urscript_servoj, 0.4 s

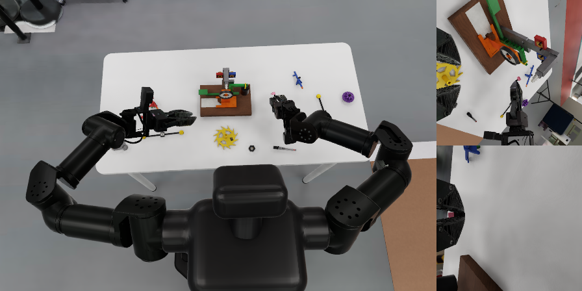R joints -66 -53 94 -101 86 -11 43, 566 -195 64, 72 8 -69, -16 98 -6, 5. L joints -41 75 -57 -109 84 27 -29, 434 158 177, 29 -84 -46, -70 -52 49, 28. Camera -24 57 1250, 30 0 -95, -2 -100 -1
servoj([-1.1521, -0.9268, 1.6489, -1.7665, 1.5035, -0.1969, 0.7534]) # right
rq_move(241) # right
servoj([-0.7223, 1.3149, -0.9864, -1.8987, 1.4612, 0.4732, -0.5018]) # left
rq_move(181) # left

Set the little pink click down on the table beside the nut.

servoj([-1.0754, -0.8691, 1.7526, -1.9475, 1.8522, -0.0840, 0.9351]) # right
rq_move(255) # right
servoj([-0.8268, 1.2885, -0.9548, -2.0074, 1.4352, 0.6313, -0.4356]) # left
rq_move(184) # left
